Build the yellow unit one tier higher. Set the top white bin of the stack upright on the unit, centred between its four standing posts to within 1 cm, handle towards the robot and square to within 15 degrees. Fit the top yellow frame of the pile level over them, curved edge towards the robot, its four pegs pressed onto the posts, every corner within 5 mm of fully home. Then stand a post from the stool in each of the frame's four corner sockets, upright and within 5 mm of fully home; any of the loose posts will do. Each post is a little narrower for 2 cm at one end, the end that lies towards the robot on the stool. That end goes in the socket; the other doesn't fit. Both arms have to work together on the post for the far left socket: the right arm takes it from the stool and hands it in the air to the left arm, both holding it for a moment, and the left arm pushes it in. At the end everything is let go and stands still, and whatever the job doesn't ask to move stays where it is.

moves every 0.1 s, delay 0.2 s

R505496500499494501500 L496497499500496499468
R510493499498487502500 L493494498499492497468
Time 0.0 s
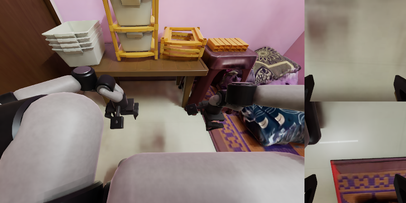C546 R561615321503600502505498600089e612526264 L465606322500600499400500495089e405540262

R515493499498489500500 L492494499499492498481
R518495498498491500500 L492495497499492498500
R515494497497488501500e498480485 L493494497499491497500
R515494498498490500500e497482488 L492494498499493498500
R515491501498490500500 L492494499500493498500
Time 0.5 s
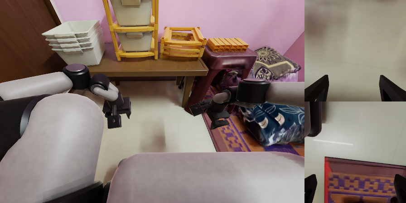C546 R564612321498600500481500598089e613521259 L461604321504600497402503482056e405530259

R513491500498487501500 L492493499500491497500
R515493500498490500500 L492494499500492498500
R517494499498490500500 L493495497499492498500
R515492499498486501500 L493493497499491497500
R515493499498490500500 L493493498499493498500
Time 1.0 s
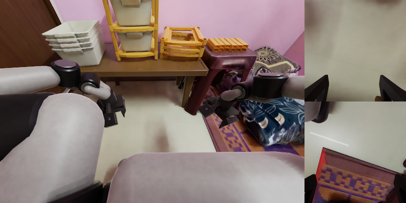C546 R568608320496600496461502592089e612515254 L457601320507600497405506470056e406519256

R516494499498490500500 L492494499499492498500e504490491
R515493498497487501500 L492494498499490497500e504490489
R515494499498490500500 L493491505502493498500
R515494499498490500500 L493488507503493498500
R515494497497486501500 L490492501500490497500
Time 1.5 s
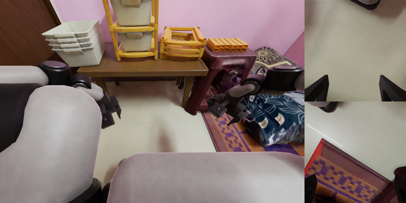C546 R574604321495600492442503582089e612513252 L453599318512599495410509457056e408512252

R515494499498489500500 L491495499500491498500
R515496497497490500500 L490494501500492498500
R514495497497487501500 L491493499499491497500
R514495499498490501500 L491494500500492498500
R512495498497489501500 L492494500500492498500
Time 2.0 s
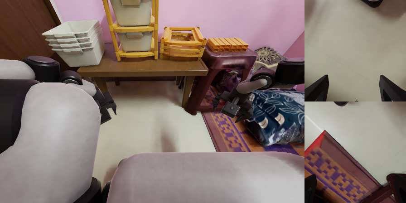C546 R579601320494599488425504566089e612513252 L449596317516599496417511445056e410506248

R512495497497486501500 L491493499500490497500e503496489
R511495499498489501500 L491494500500491498500e502498490
R511496498497489501500 L492491505501492498500
R513495498497487501500 L492491503501492498500
R511495498498489501500 L491494501500492498500
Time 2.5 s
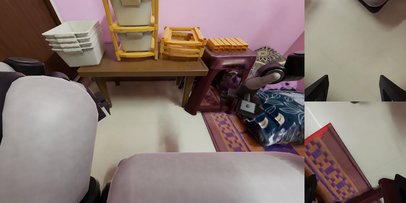C546 R584597320495599484413504548089e612514254 L446593315521598497426514434056e412503244

R510495498497489501500 L490494500500491498500
R512494498497486502500 L490494500500490497500
R511495499498489501500 L490494500500492498500
R510496498498490501500 L490494500500492498500
R511494498497486502500 L491493499499490498500
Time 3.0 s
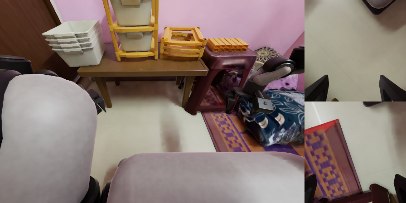C546 R589594319496598480404503529089e612516258 L442590315524597498434515426056e414500241

R511494500498489502500 L491494499500491498500
R510495500498489501500 L490494500500492498500
R511494498497486501500 L489494499499490497500e502499491
R510494500498489501500e490494513 L490494500500492498500e502500491
R504479501500495501500e486480506 L494485502501493499500
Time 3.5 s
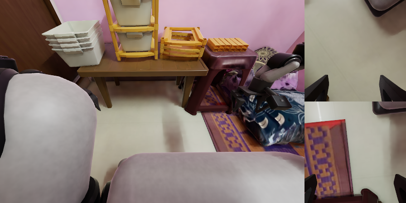C546 R595590319499597475400500505089e611516262 L437588313528596500448516416056e416496238

R500460503 L498476502500492498500
R500447508503499500500 L495471501499491498500
R502450502502501498500 L496468500499491498500
R505470497498499500500 L497478500500494499500
R502469498500500499500 L496478500500494499500
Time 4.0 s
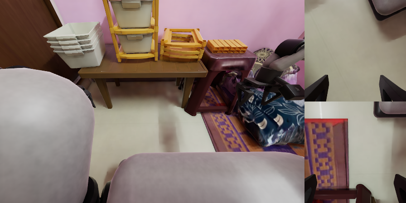C546 R597578321500597476400500500089e611510266 L438581313531595504461516409056e421493234

R503478498498499501500 L499485500500496499500
R502468498500500500500 L498480500500495499500
R502478498498499501500 L500485499499496499500
R503468499 L499479501500495498500
R501460498500501499500 L499474500499493497500
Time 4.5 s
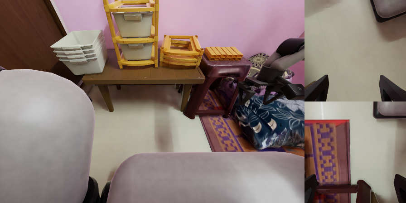C546 R598577322500597476400500501089e612507266 L436583314532595506468516407056e421491235

R502468499499499500500 L498480501500494498500
R500464503502500500500 L497478501500494499500
R502478497497498501500 L497485499499496499500
R502471496499500499500 L497479500500495499500
R502477499498499501500 L499486500499495499500
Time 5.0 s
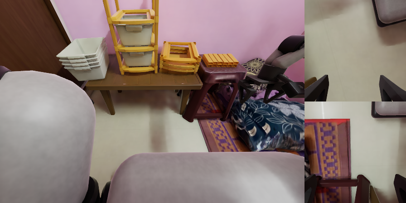C546 R599577321500597476400500501089e612509265 L437589313534594507476516404056e422494235

R500467500500500500500 L498480501500494499500
R502478497498499501500 L500485501500496498500
R502467500 L498479500500495498500
R501460498500501499500 L496474500499492498500
R502469498498499500500 L497480501500494499500
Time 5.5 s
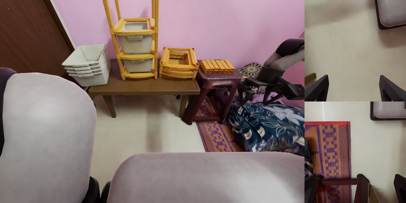C546 R598583320500597476400500500089e611514265 L435599312536593509483516403056e420500236

R500464503502500500500 L496478501500494499500
R502477499498498501500 L497485499499496499500
R502471497499500500500 L496480500499494499500
R503478498498499501500 L499486500499495498500
R501467499500500500500 L498480501500495498500
